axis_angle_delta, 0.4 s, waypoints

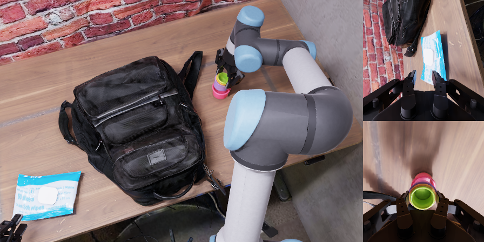R 636 -340 89, -3 21 -98, -99 -17 0, 52. L 353 411 112, 77 -43 -47, -46 13 -88, 35. Camera 14 37 1149, 43 -15 -89, -33 -94 0

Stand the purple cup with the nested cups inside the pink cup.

right position: -0.1 -0.3 -1.3; rotation: -0.97 -0.24 0.00 2.0; gripper: 1.2
left position: 0.0 0.0 0.0; rotation: 0.96 0.13 -0.25 0.1; gripper: 3.5
